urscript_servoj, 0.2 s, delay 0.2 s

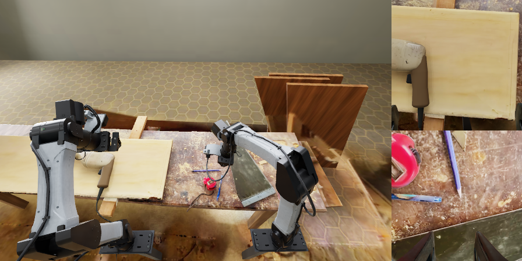R joints 32 106 87 -65 -1 -47, 309 -111 117, 7 6 -100, 98 -19 5, 35. L joints 14 76 99 -84 5 11, 270 360 330, 50 3 -87, 3 -100 -2, 98. Camera -113 11 838, 66 1 -75, -1 -100 -2
servoj([0.5626, 1.8561, 1.5111, -1.1339, -0.0192, -0.8204]) # right
rq_move(164) # right
servoj([0.2391, 1.3221, 1.7292, -1.4647, 0.0878, 0.1871]) # left
rq_move(0) # left

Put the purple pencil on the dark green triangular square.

servoj([0.6141, 1.9771, 1.5776, -1.0905, -0.0061, -0.9482]) # right
rq_move(174) # right
